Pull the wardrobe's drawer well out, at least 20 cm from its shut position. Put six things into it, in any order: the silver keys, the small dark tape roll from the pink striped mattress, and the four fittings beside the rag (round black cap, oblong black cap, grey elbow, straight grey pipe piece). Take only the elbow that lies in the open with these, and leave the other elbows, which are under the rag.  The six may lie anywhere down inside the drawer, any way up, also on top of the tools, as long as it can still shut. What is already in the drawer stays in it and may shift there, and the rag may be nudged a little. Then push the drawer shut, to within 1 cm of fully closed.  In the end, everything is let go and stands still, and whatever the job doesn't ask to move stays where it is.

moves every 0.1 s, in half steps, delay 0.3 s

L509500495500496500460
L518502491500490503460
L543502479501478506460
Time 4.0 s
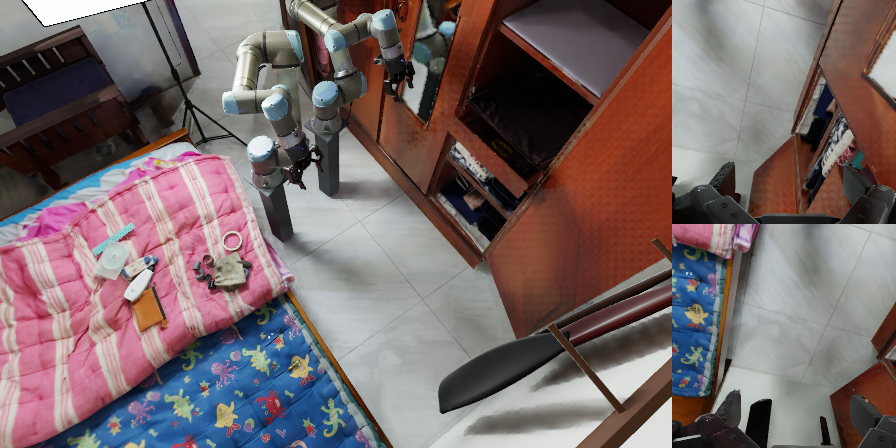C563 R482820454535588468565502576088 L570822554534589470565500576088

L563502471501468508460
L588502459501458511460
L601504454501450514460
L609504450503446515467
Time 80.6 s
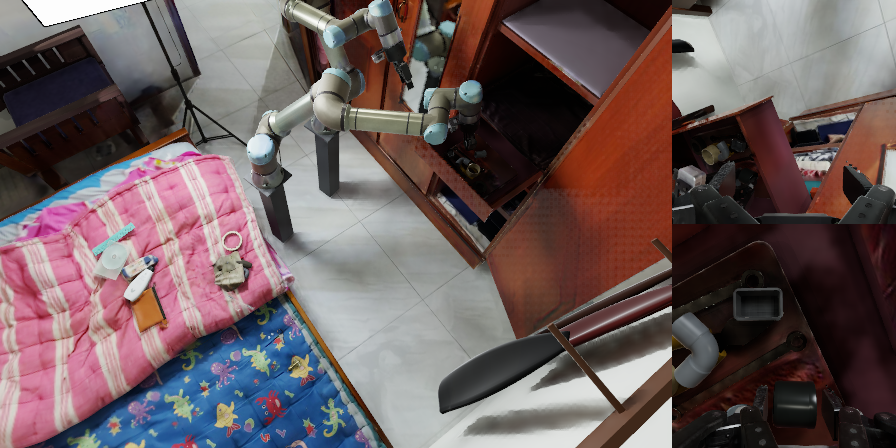C563 R635852519524597503486500599047 L572813557540582459486550585088

hold
R497488500
R494474501
R484438497
R475408495
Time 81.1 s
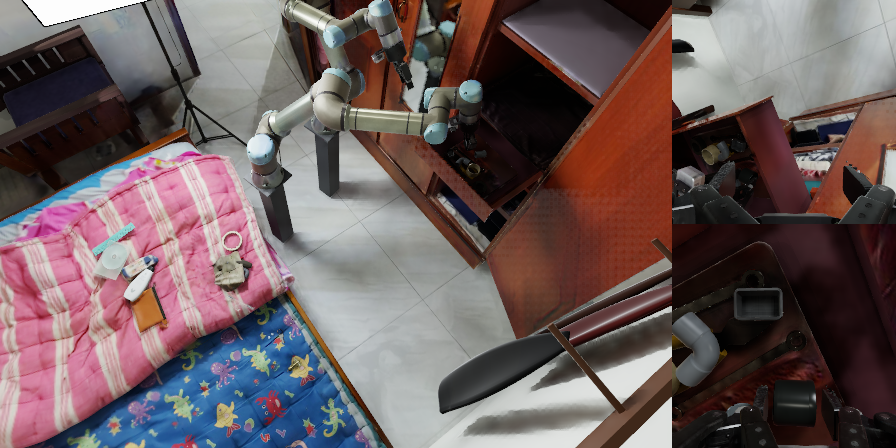C563 R635852519524597503487500599047 L572813557540582459486550585088

R453386482500504497500
R436384471500506497500
R407410449500512497500
R390438435501514496500
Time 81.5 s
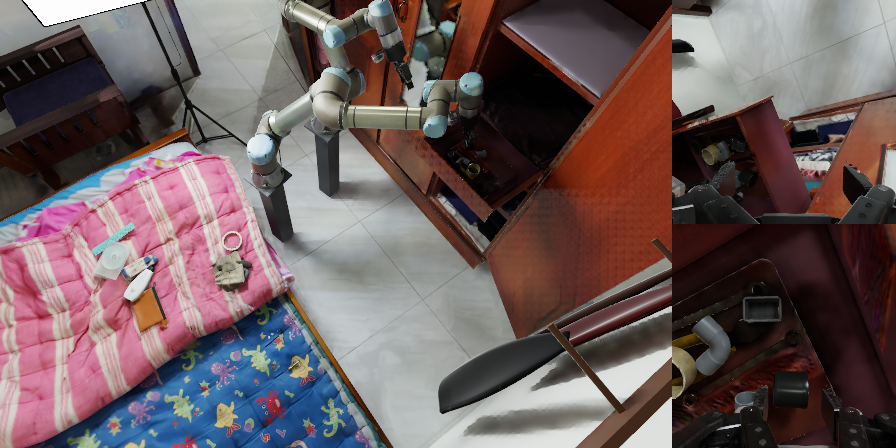C563 R631839519523597503487500599047 L572813557540582459486550585088

R375470419499518494500
R373480418499520494500
R371494414499520494500
R370496413501522496500
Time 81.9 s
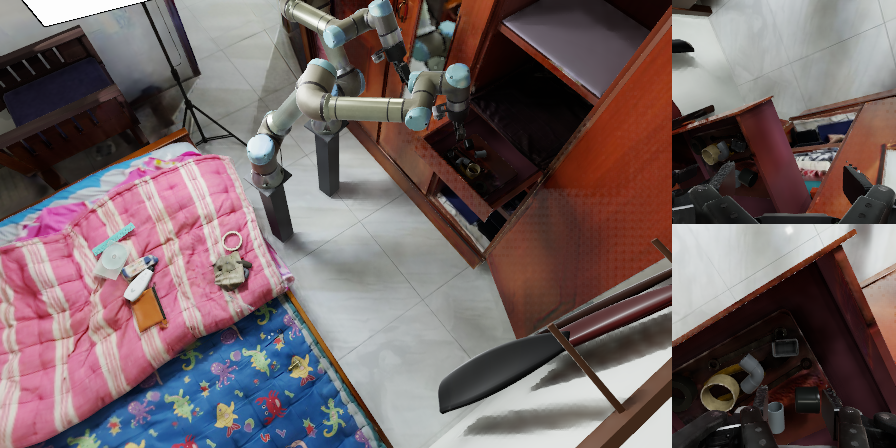C563 R612826508526597501495500600047 L572813557540582459486550585088

R372506413501520496500
R375514412503522497500
R379528411503522497500
R381536409504522498500
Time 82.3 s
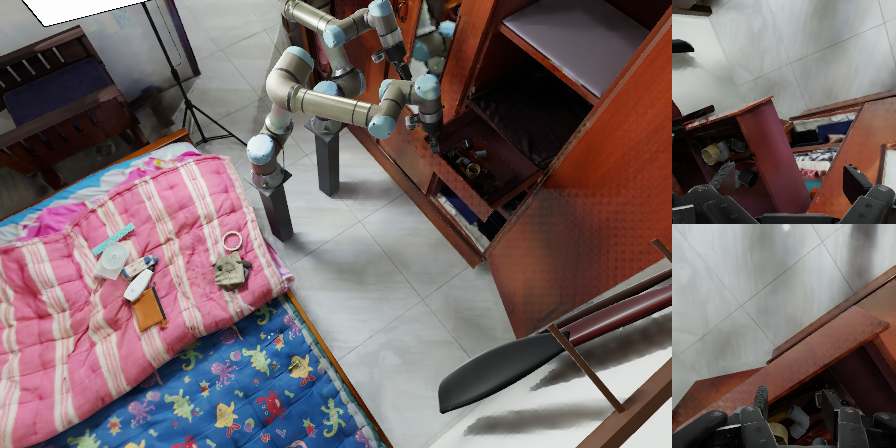C563 R589826492528596498509500600047 L572813557540582459486550585088

R385548410506520499487
R388556410506520499487
R394566412507522501488
R398572413506522502500
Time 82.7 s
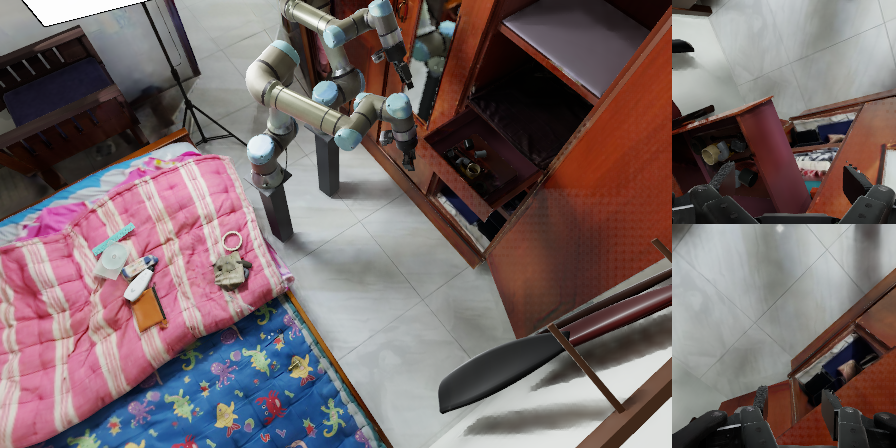C563 R567833476528596496522497597046 L572813557540582459486550585088

R402580414509520502500
R405584414507520501500
R407588415509520502500
R407588415507520504500
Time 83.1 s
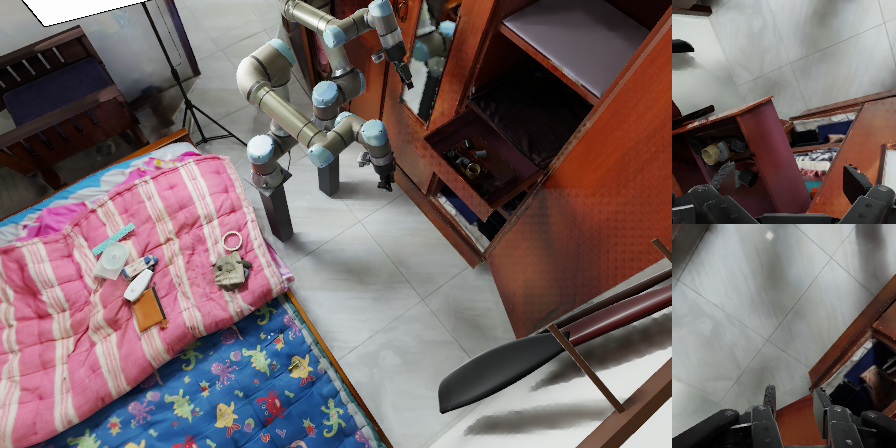C563 R548846460526596497535493593034 L572813557540582459486550585088

R407588415509520502500
R408590413509520502500
R408588413509520502500
R408590413507520504500
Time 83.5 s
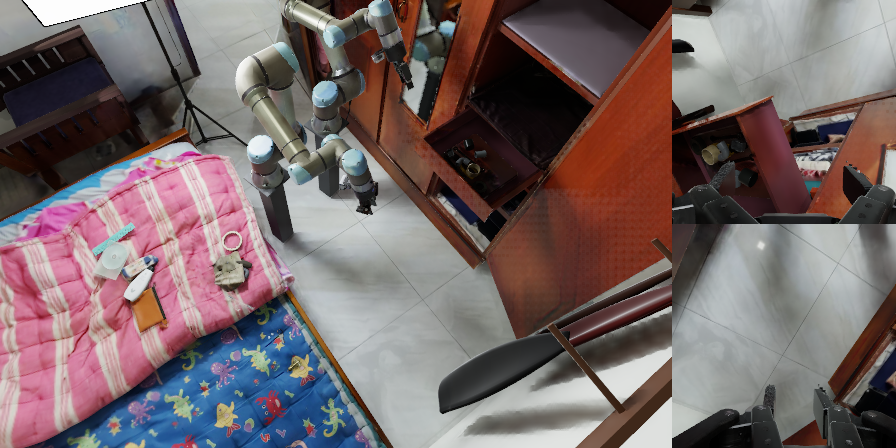C563 R531862444525597499547489588034 L572813557540582459486550585088

R407590415509522502500
R407590415509522502500
R407588415510520503500
R407590415507520504500
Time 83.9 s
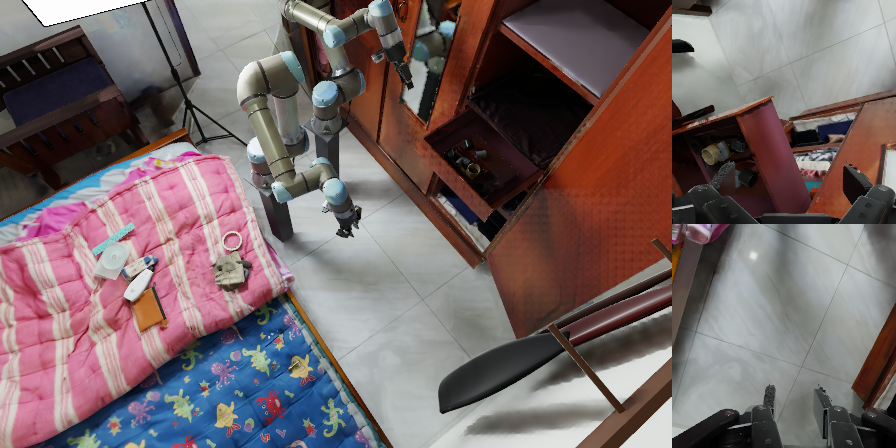C563 R514878429523597501558486580034 L572813557540582459486550585088

R407590415509520502500
R407590415509520502500
R407588415510520503500
R408588413507520504500
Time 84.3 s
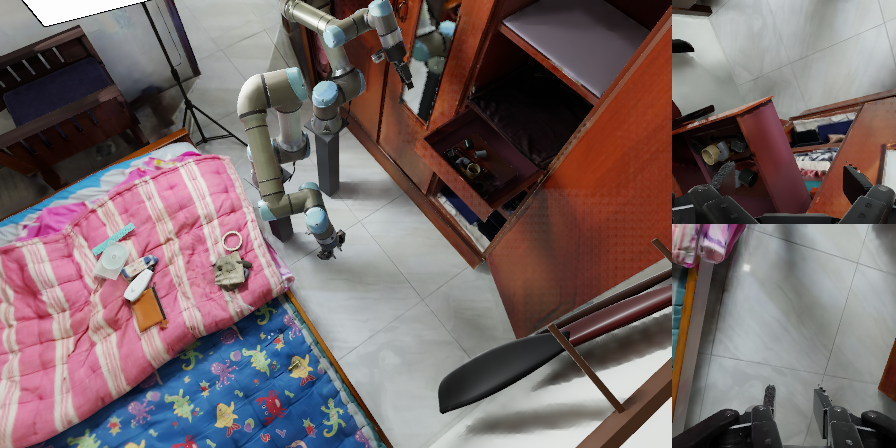C563 R497895413521598503569483571034 L572813557540582459486550585088

R406588412507520504500
R405590414507520504500
R405588414509520502500
R407588415509522502500
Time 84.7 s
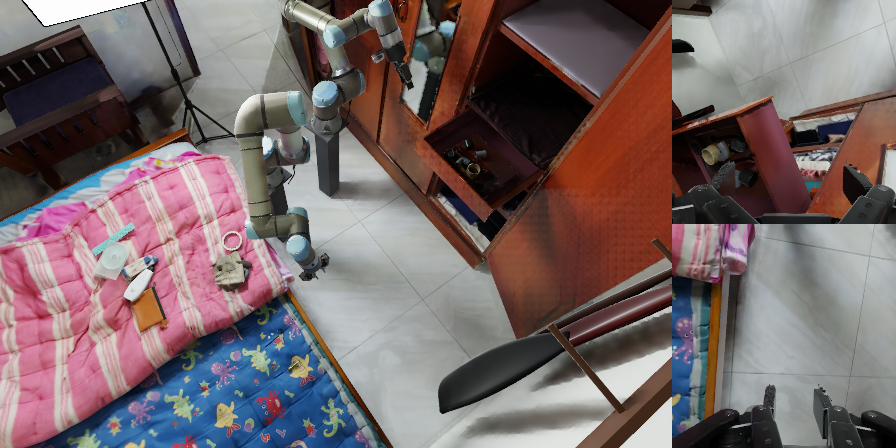C563 R481911398520598506577480560034 L572813557540582459486550585088

R408588413509522502500
R408590413507522504500
R408596416507520504500
R412600422507518504500
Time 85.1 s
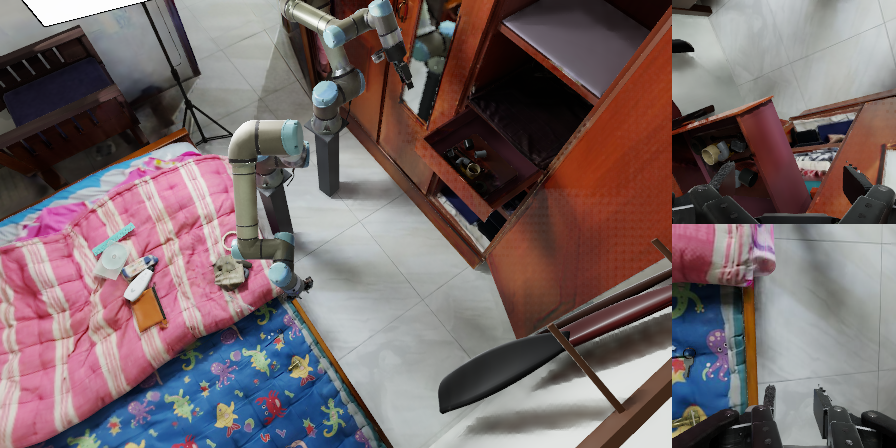C563 R464927382520598509585478548034 L572813557540582459486550585088

R420612431506514502500
R427620437506514502500
R438632449504510501500
R448636457504508501500
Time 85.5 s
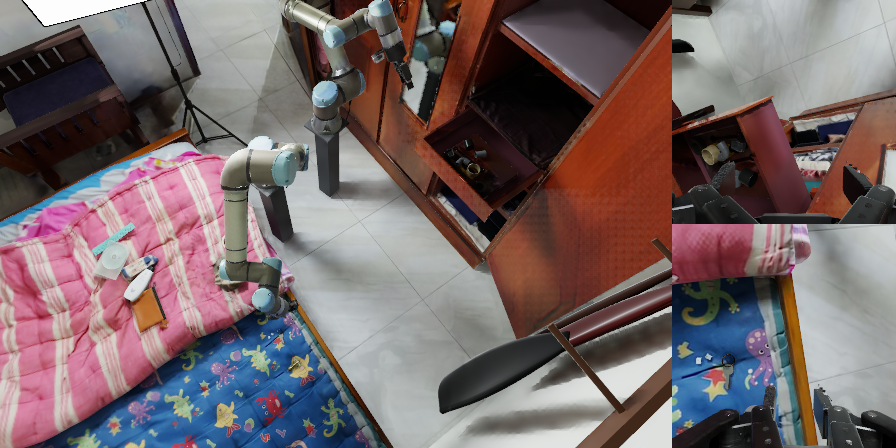C563 R448946367519598512590478537034 L572813557540582459486550585088

R462628471
R471614479
R483580489
R488554493
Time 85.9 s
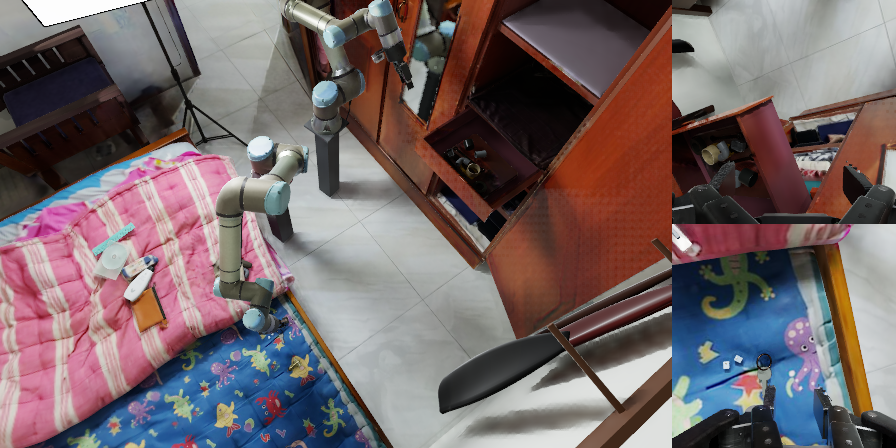C563 R439970359519597513592478532034 L572813557540582459486550585088

R494522498
R496510499
hold
hold
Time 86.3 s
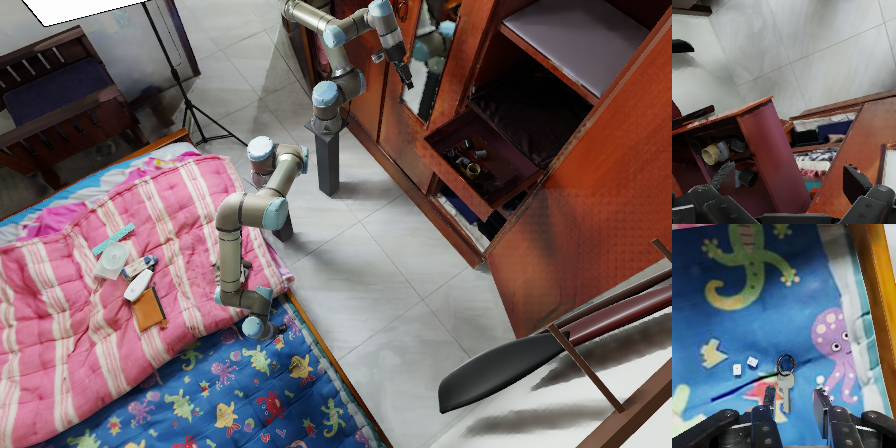C563 R437982358519597513592478532034 L572813557540582459486550585088

R500502490499500502486
R504502483499498502486
R510516472497496500486
R516528474498492499500
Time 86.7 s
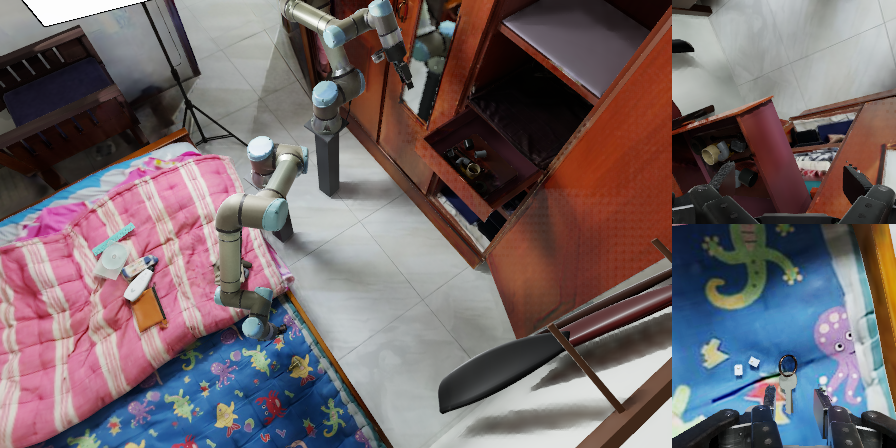C563 R436982358519597513592478532034 L572813557540582459486550585088

R516542484
R514546499
R511542506
R509532502
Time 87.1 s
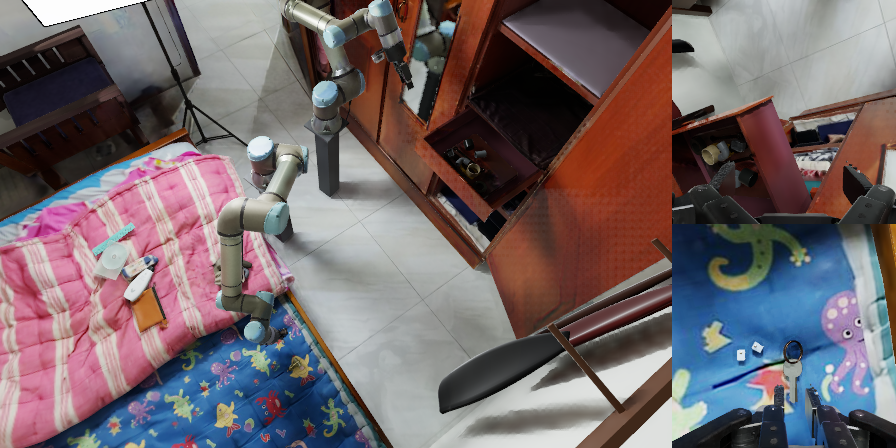C563 R438986353518598513591479535020 L572813557540582459486550585088

R506516499
R504506498
hold
hold
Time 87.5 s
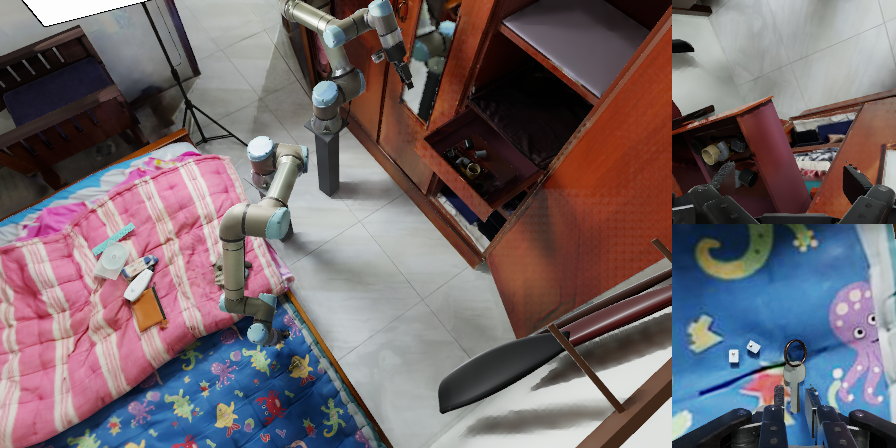C563 R439992354518598513591479536020 L572813557540582459486550585088

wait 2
R502502501
R502504501
R502504501
R502506501
R502504501
R502506501
R502504501
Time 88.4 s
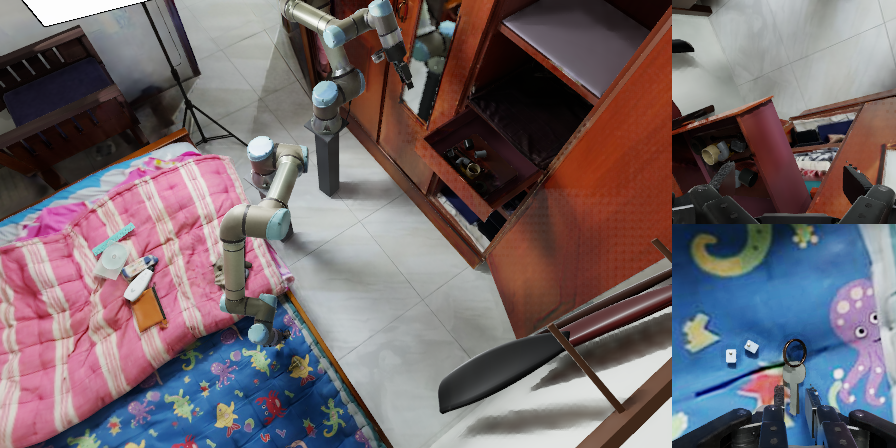C563 R440993354518598513591478536020 L572813557540582459486550585088

R502506501
R503506500
R502506501
R501504498
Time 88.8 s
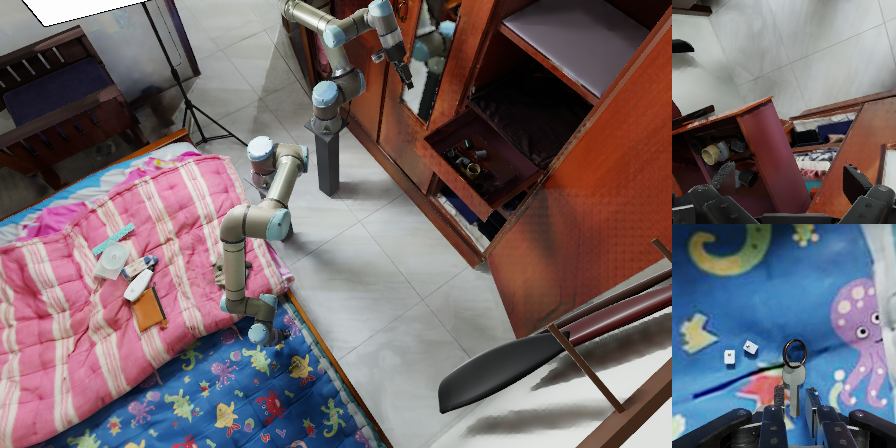C563 R440994354518598513591479536020 L572813557540582459486550585088

R500500500
hold
R499498502
R499496502
R499494502
R499494502
R498496499500500500480
R498496499500500500480
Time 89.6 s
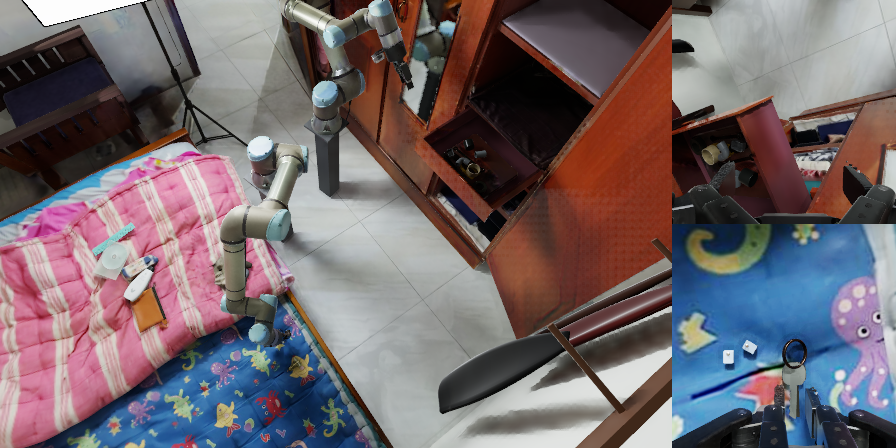C563 R440994354518598513591478535020 L572813557540582459486550585088

R498496496500500500481
R498498499500500500494
R498498499500500500494
R500498500500500500494
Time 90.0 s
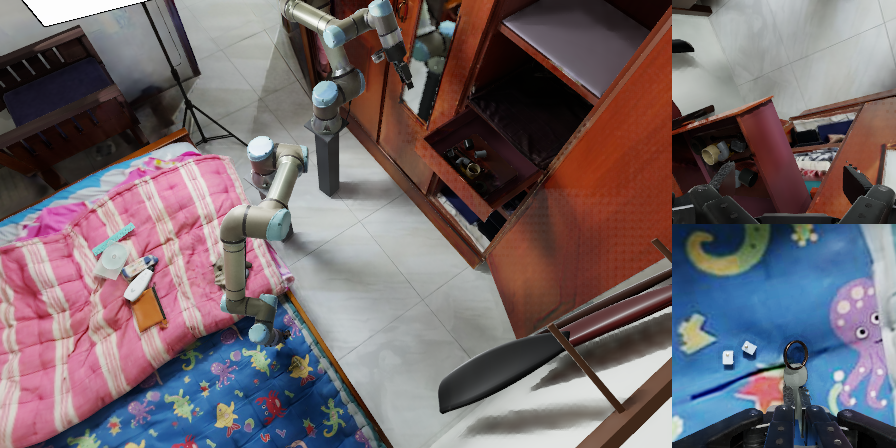C563 R440994354518597513591478535006 L572813557540582459486550585088

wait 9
R500486500
R500474500
R503436503
R505410504
R514374511497498500494
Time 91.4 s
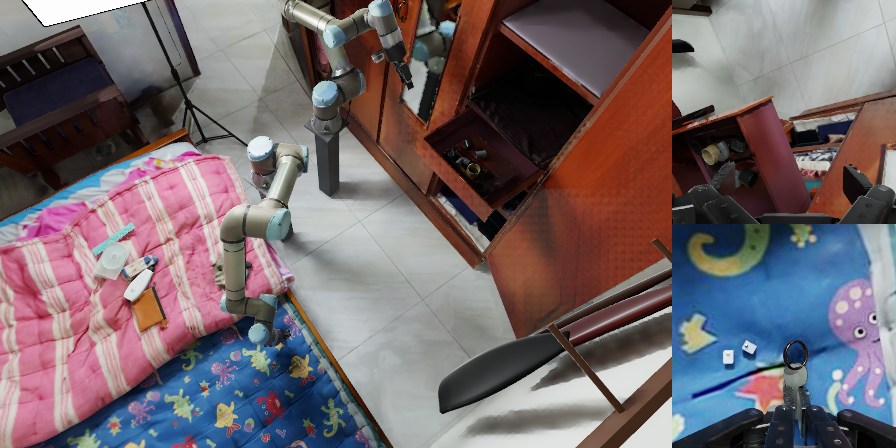C563 R440992354518597513591478535006 L572813557540582459486550585088

R522360518
R534352531496494499494
R542356537497490497494
R554366550497486497494
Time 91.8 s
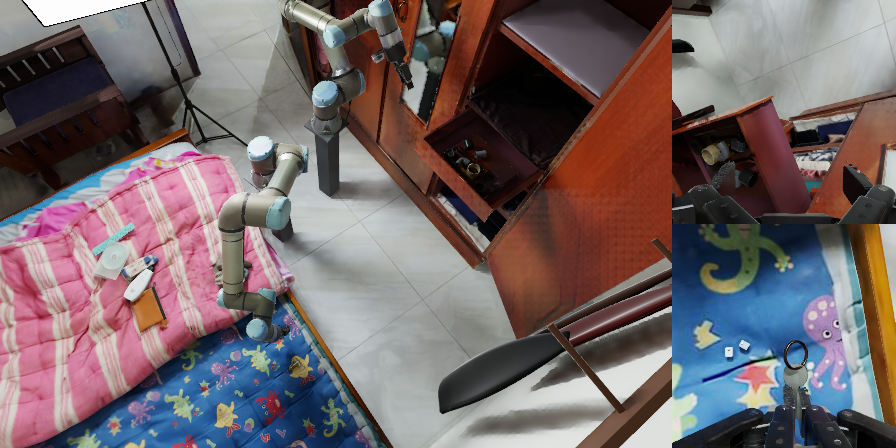C563 R442972356518598512591479536006 L572813557540582459486550585088

R562370557496486499494
R572382570494484498494
R580390576493482496494
R586402584493478496494
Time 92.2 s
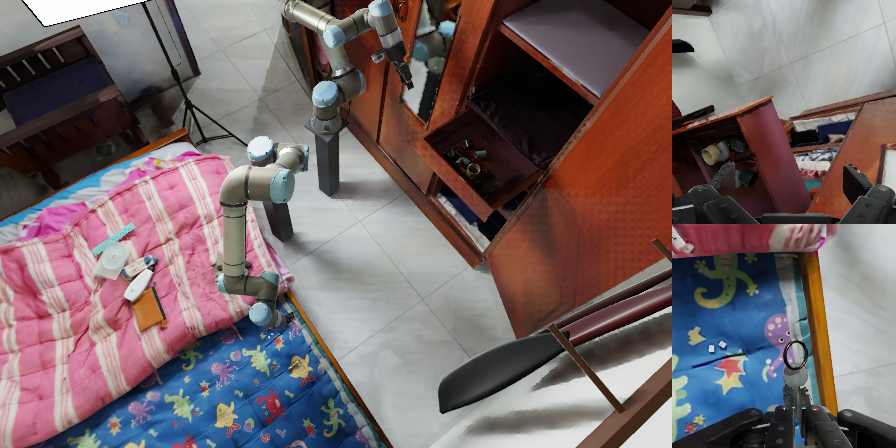C563 R451946364518598512588479543006 L572813557540582459486550585088

R590406585491478498494
R591410588491478498494
R591410588493478496494
R591412588493478496494
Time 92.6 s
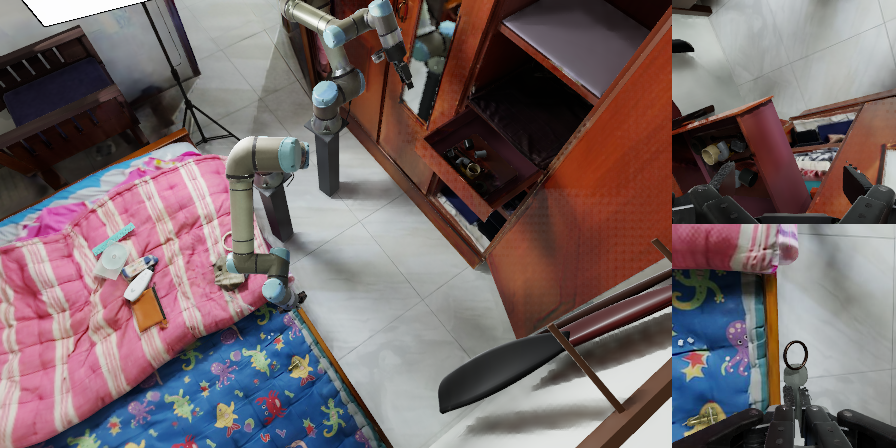C563 R466927379519598509581479555006 L572813557540582459486550585088

R591412588493478496494
R591412588493478496494
R591410588493478496494
R592410589491478495494
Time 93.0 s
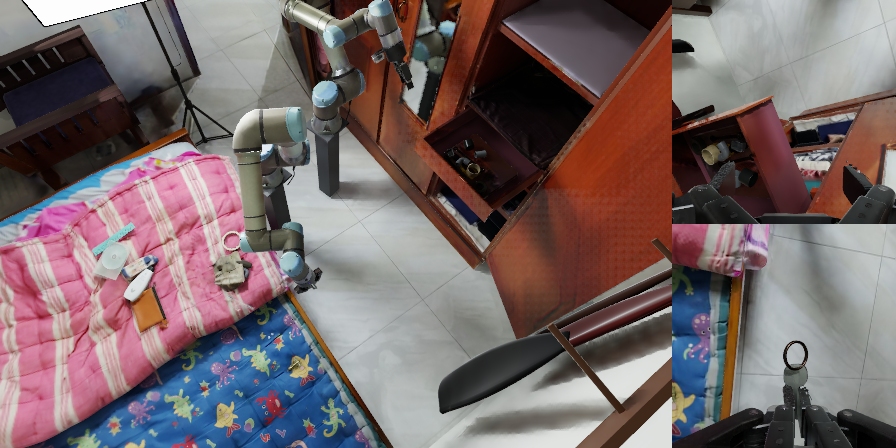C563 R483911395520598507573481566006 L572813557540582459486550585088

R592410589491478495494
R591410588493478496494
R591410588491478498494
R591410588491478498494
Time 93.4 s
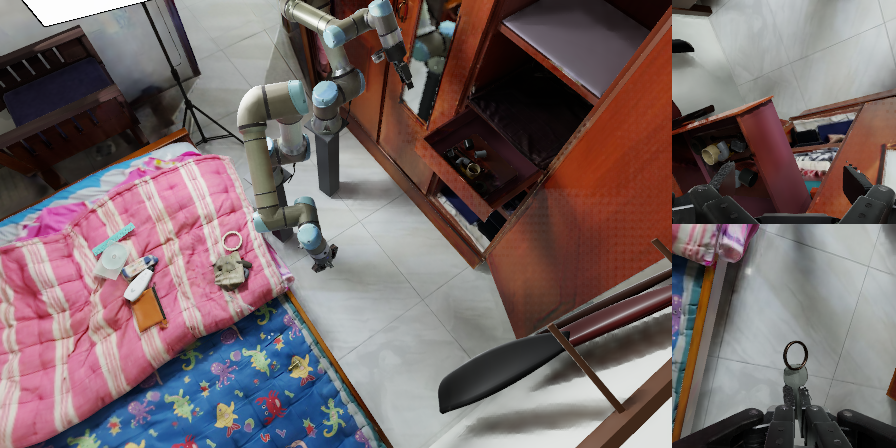C563 R499894411522598504562483577006 L572813557540582459486550585088

R591410588491478498494
R590410585493478496494
R592410587493478496494
R591410588493478496494
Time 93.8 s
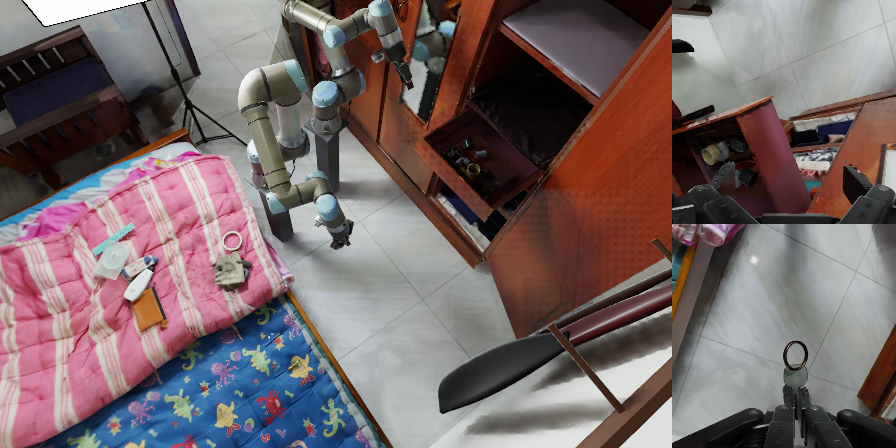C563 R516878428522597503550486585006 L572813557540582459486550585088

R592408589493478496494
R589410587490478497494
R589410587490478497494
R591410588491478498494
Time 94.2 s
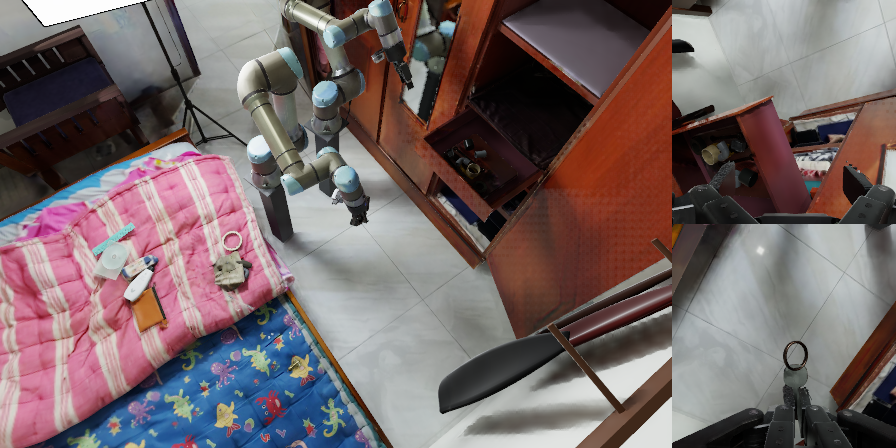C563 R532861444524597501537489592006 L572813557540582459486550585088

R594410588493478496494
R599416584493478496494
R603422583494480495494
R615432577494480495494
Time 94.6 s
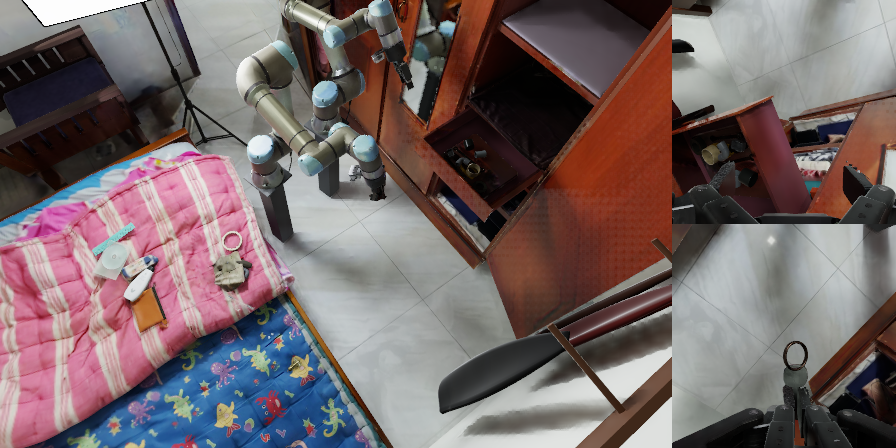C563 R549844460526596499524494597006 L572813557540582459486550585088

R621440574495482493494
R631452567494482492494
R634458564496484492494
R643474556498484490494
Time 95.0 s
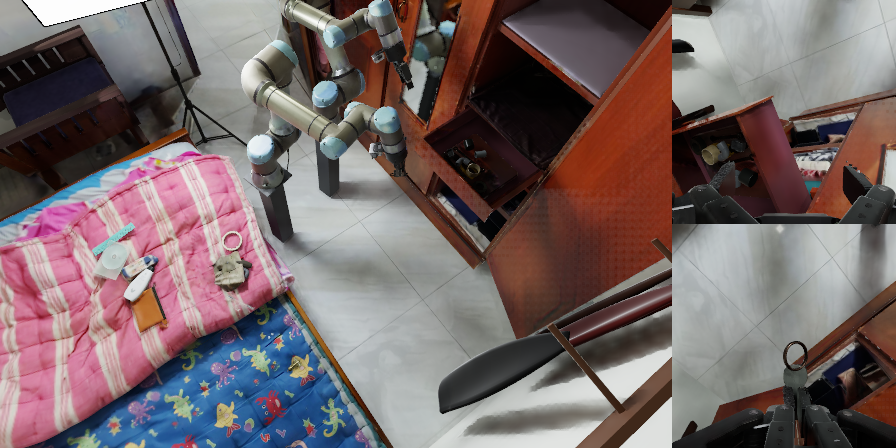C563 R569831475530595499511497599006 L572813557540582459486550585088

R647482549499486489494
R652494543499486489494
R653498538499488489494
R655506535500490487494
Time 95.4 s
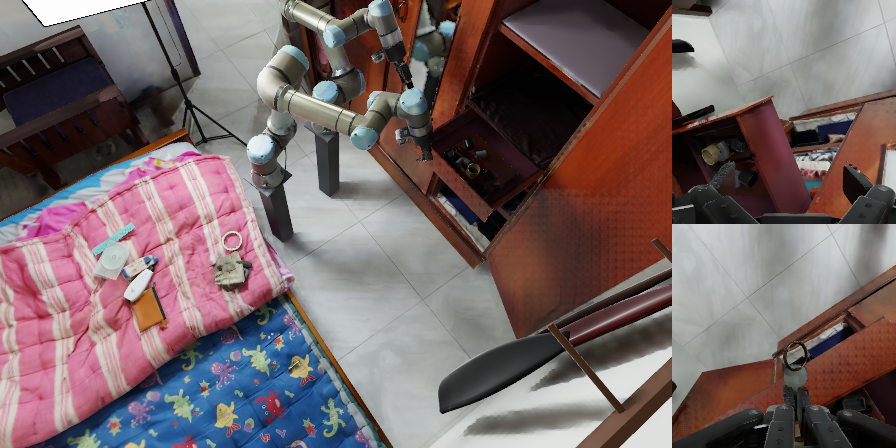C563 R594825485536593501501499600006 L572813557540582459486550585088

R655508535500490487494
R654514534500490487494
R649518533502490488494
R623536527502492491494
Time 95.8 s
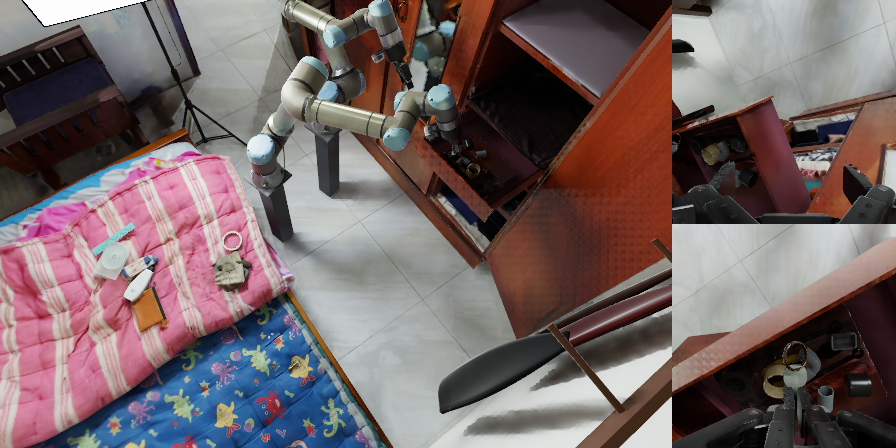C563 R622824492544590503494500600006 L572813557540582459486550585088

R597550521501494493494
R567568514
R552574509500498497494
R535582505
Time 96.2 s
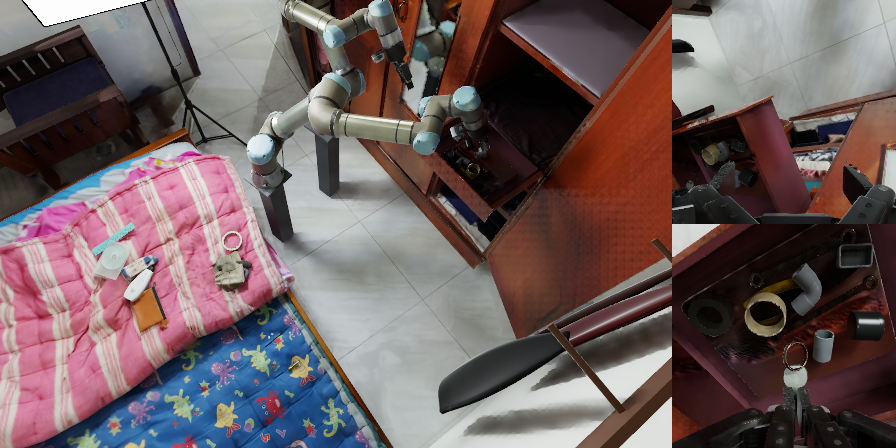C563 R645829497549587506488500599006 L572813557540582459486550585088

R526586503
R517574504
R513556503
R506530502
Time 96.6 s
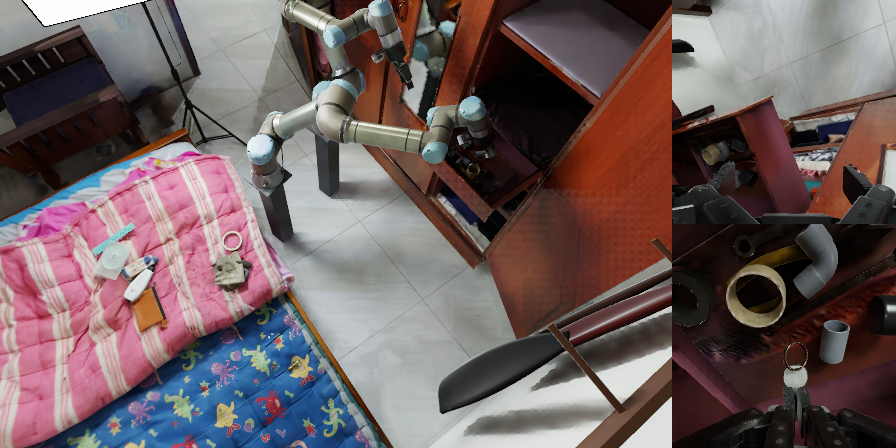C563 R653842498550586506487500599006 L572813557540582459486550585088

R503516500
R500508500
R501506498
R501506498
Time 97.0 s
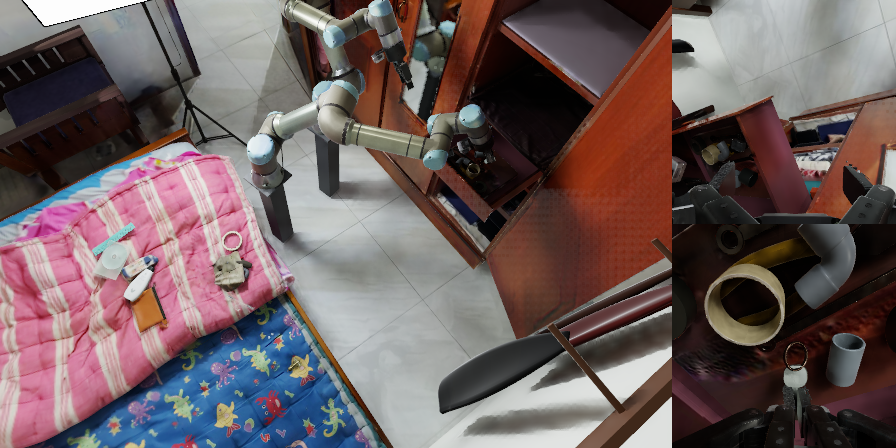C563 R654848499550586506487500599006 L572813557540582459486550585088

R501504498
R501506498
R501506498
R500504500
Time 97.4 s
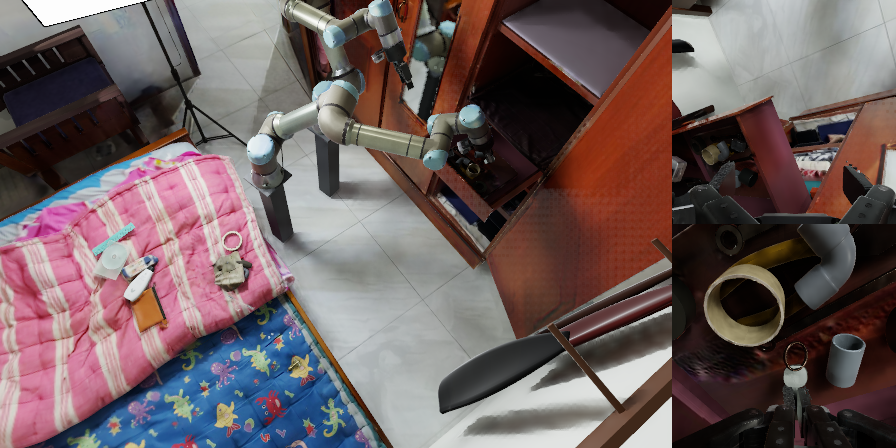C563 R654849499550586506487500599006 L572813557540582459486550585088

R500504500
R500504500500500500514
R500504500500500500513
R500504500500500500513
hold
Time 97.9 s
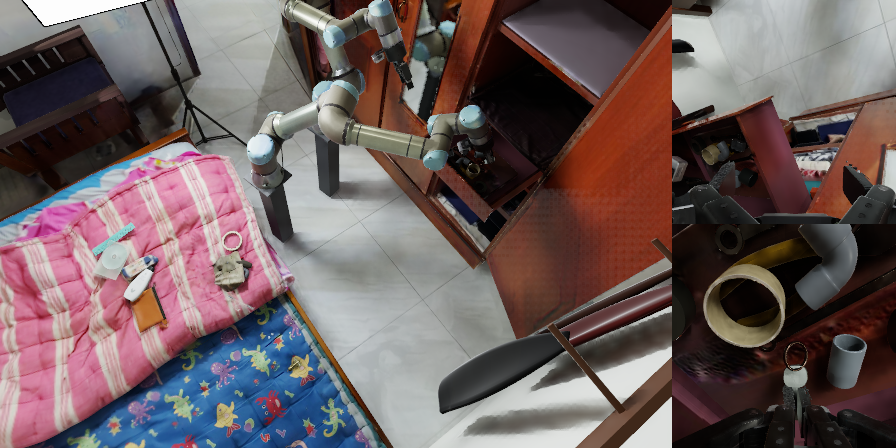C563 R654849499550586506487500599006 L572813557540582459486550585088

hold
hold
R496490499
R491478498
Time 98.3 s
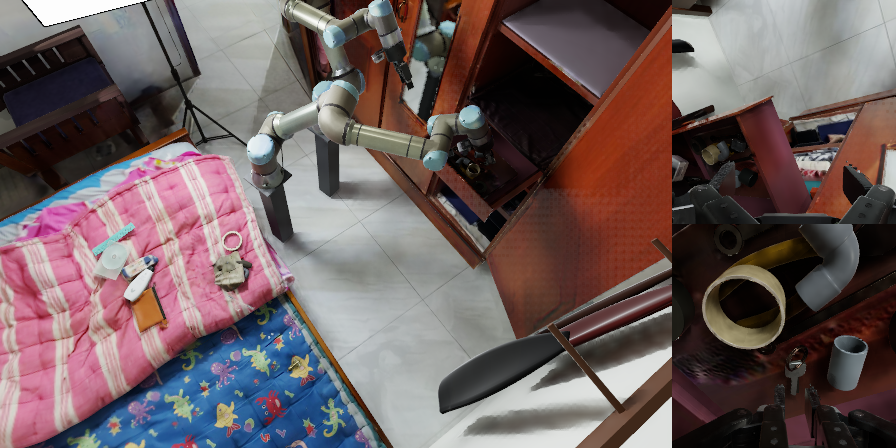C563 R654849499550586506487500599019 L572813557540582459486550585088

R480450496
R472424493
R450408485501498498500
R434406476
R404430462501494496481
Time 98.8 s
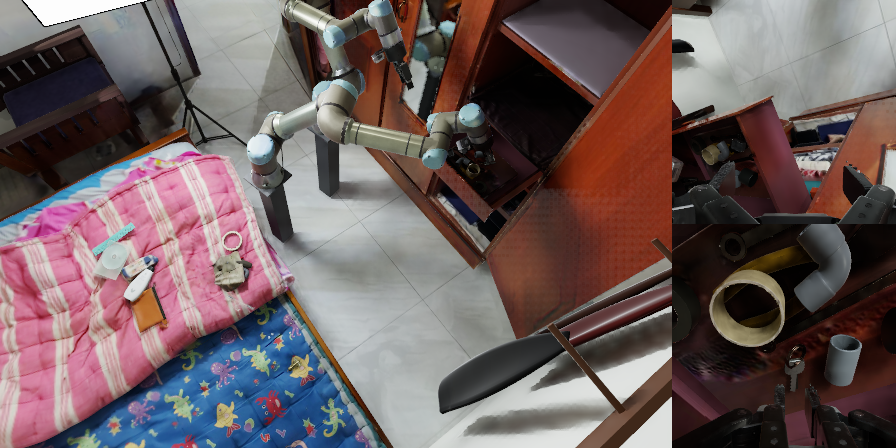C563 R651843498549587506487500599019 L572813557540582459486550585088

R391454454501492493481
R371480443502490491482
R368486440502490491500
R366496439502490491500
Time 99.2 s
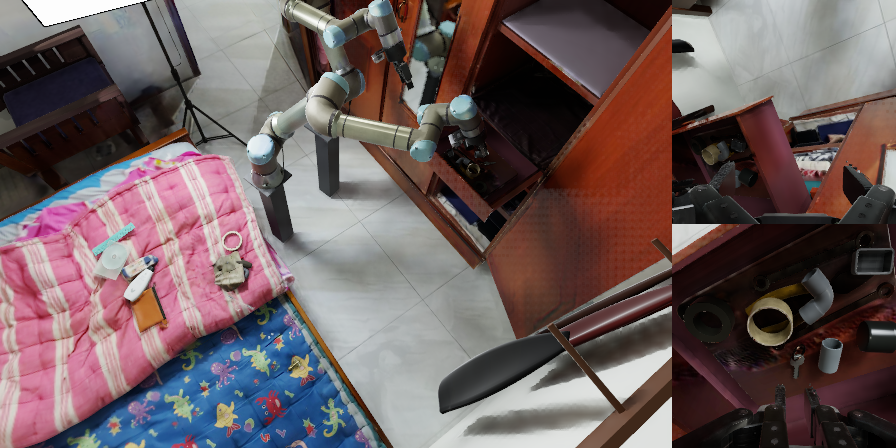C563 R636831492551586509484500599003 L572813557540582459486550585088

R371498440500488490500
R393518450502488488500
R413538461503486487500
R448570478504484483500
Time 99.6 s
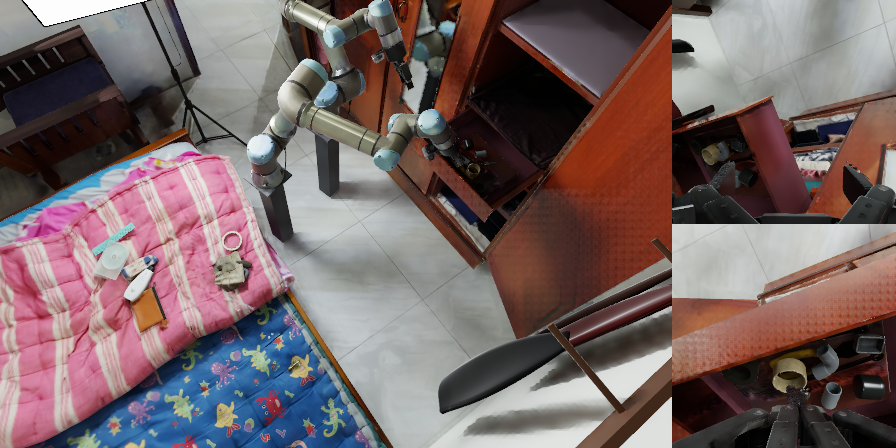C563 R612830481555583513478499597000 L572813557540582459486550585088

R466588485507482479500
R493592499505484481500
R506582505506486484500
R527554520503490490500
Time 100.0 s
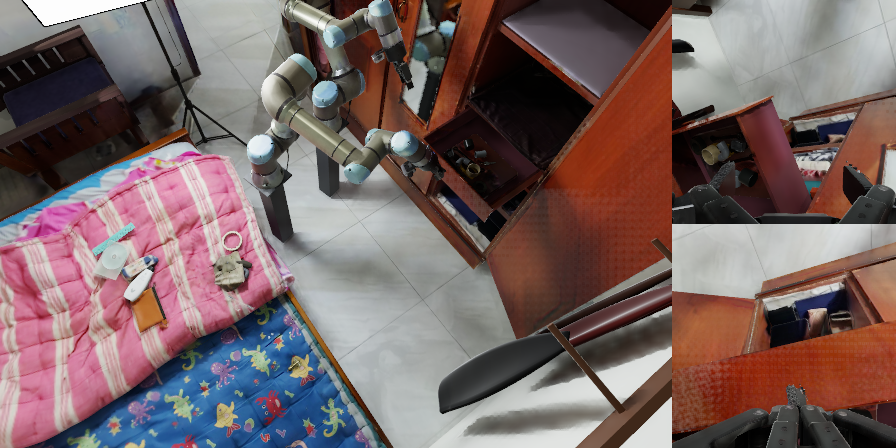C563 R600841476561576521468500595000 L572813557540582459486550585088

R538532526502494494500
R543510530
R538504526
R544498529
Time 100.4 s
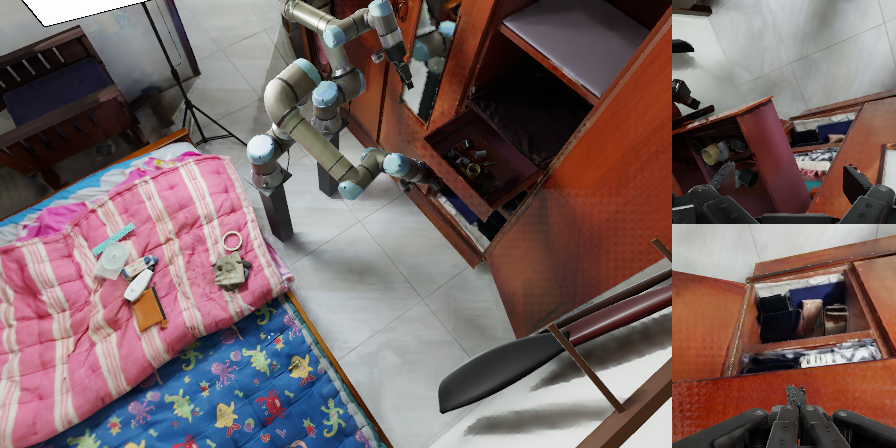C563 R604853479565571527461500592000 L572813557540582459486550585088

R553498536
R573498550
R582498558
R590498564
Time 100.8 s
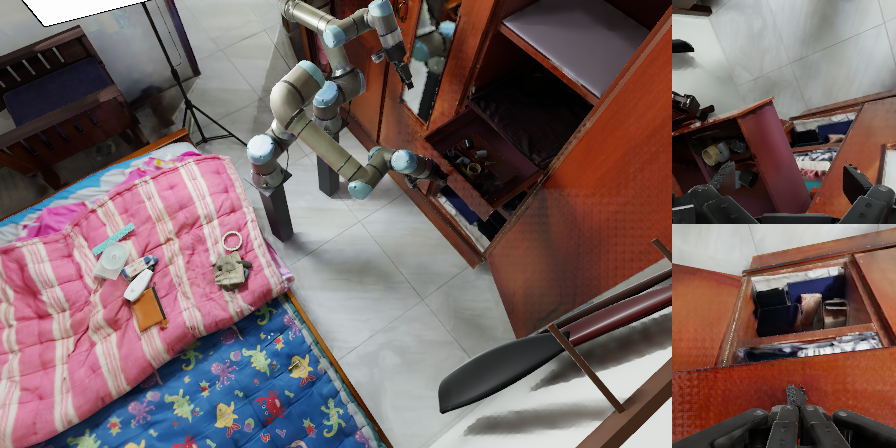C563 R612853484565571527461500592000 L572813557540582459486550585088

R590498564
R591500565
R591500565
R591500565
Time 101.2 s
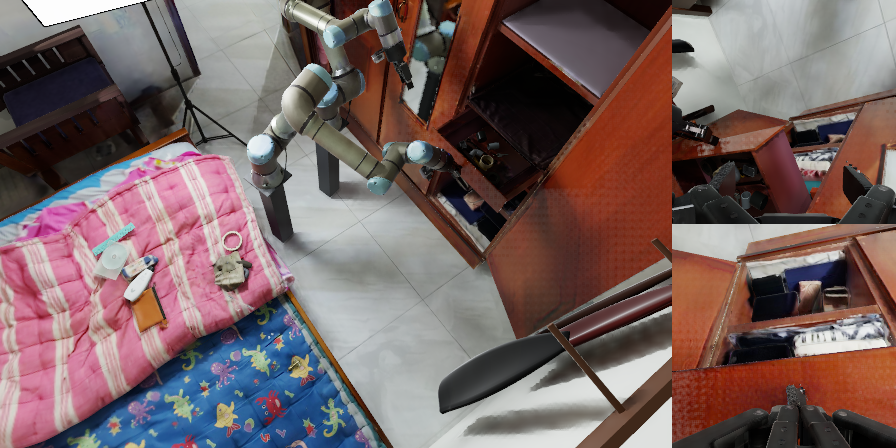C563 R627853494565571527461500592000 L572813557540582459486550585088

R591498565
R584500559
R576500555
R556500542
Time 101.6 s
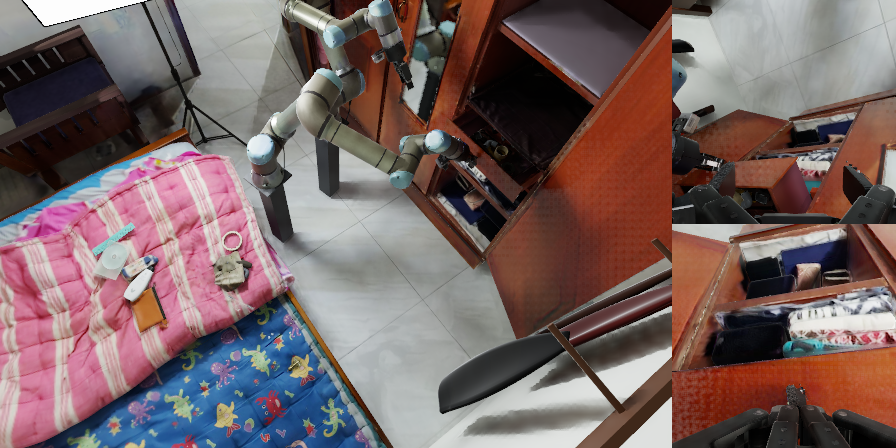C563 R644853506565571527461500592000 L572813557540582459486550585088

R544500534
R529500521
R524500518
R512500510
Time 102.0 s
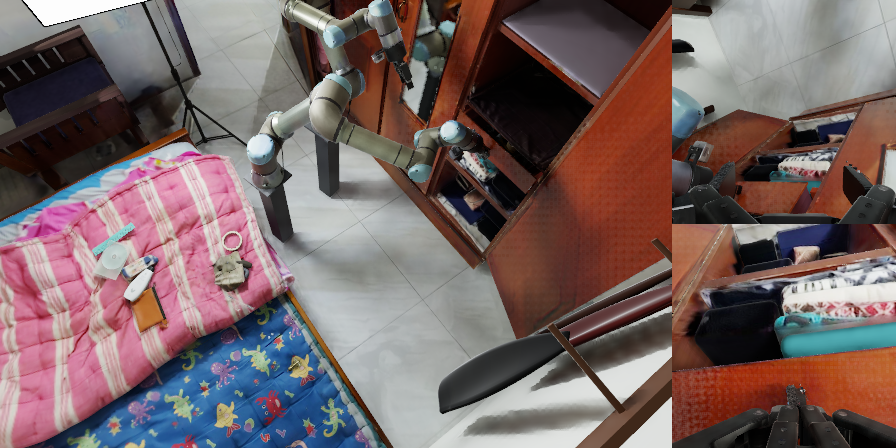C563 R655853514565571527461500592000 L572813557540582459486550585088

R506500505
hold
hold
R502500504
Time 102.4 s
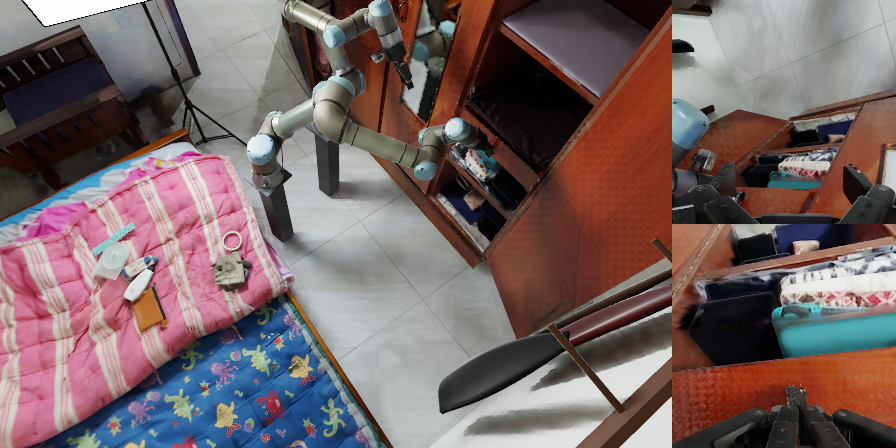C563 R658853516565571527461500592000 L572813557540582459486550585088

R505500504
R505500504
R505500504
R502500504
R502500504
R502500504
